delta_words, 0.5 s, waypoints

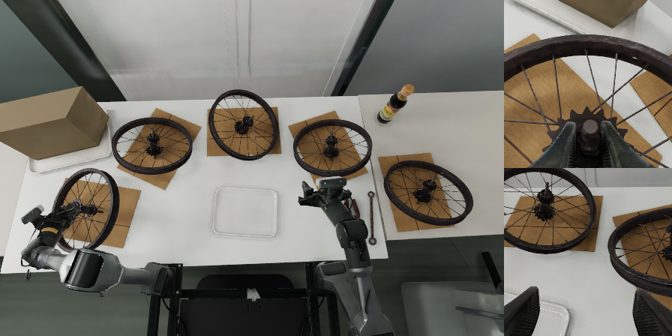R 213 882 270, -23 61 76, 97 15 18, 67. L -641 1034 225, -12 64 76, 81 -38 45, 17. Camera 1193, 1 94 35, 100 -1 0

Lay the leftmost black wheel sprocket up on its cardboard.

R tipaway 0 close 1 L right 1 down 20 tipaway 0 close 17
